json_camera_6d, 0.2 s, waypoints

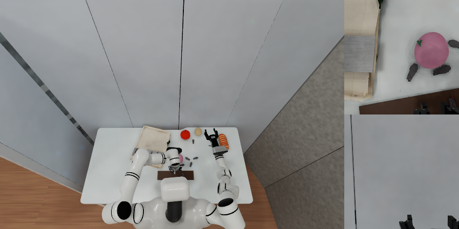R 282 120 1379, -20 -84 51, 98 -12 17, 62. L 26 401 1338, 4 46 89, 99 9 -10, 28. Camera 1403, -1 -55 -84
{"right": {"position": [0.282, 0.120, 1.379], "rotation": [0.082, -0.535, -0.841, 0.977, -0.125, 0.175], "gripper": 0.062}, "left": {"position": [0.026, 0.401, 1.338], "rotation": [0.124, -0.883, 0.453, 0.991, 0.090, -0.096], "gripper": 0.028}}

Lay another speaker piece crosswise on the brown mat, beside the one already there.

{"right": {"position": [0.282, 0.120, 1.379], "rotation": [0.082, -0.535, -0.841, 0.977, -0.125, 0.175], "gripper": 0.062}, "left": {"position": [0.004, 0.388, 1.340], "rotation": [0.135, -0.881, 0.453, 0.990, 0.099, -0.103], "gripper": 0.028}}
